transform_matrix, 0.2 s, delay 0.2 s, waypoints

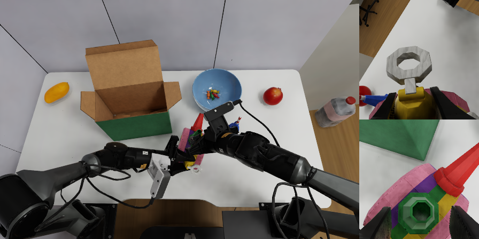R 223 -43 231, 43 44 -79, 47 -86 -22, 49. L 154 -9 187, 0 -91 -41, -66 31 -69, 28. Camera 1 -3 862, 41 3 -91, 0 -100 -4
right matrix: 0.776 0.465 0.427 0.223 0.272 -0.857 0.438 -0.043 0.569 -0.224 -0.791 0.231; gripper: 0.049
left matrix: -0.755 -0.656 -0.004 0.154 -0.268 0.314 -0.911 -0.009 0.599 -0.686 -0.413 0.187; gripper: 0.028

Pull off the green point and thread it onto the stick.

right matrix: 0.775 0.472 0.421 0.231 0.286 -0.855 0.432 -0.035 0.564 -0.214 -0.797 0.223; gripper: 0.050
left matrix: -0.755 -0.655 -0.003 0.156 -0.253 0.296 -0.921 -0.011 0.604 -0.695 -0.390 0.194; gripper: 0.000
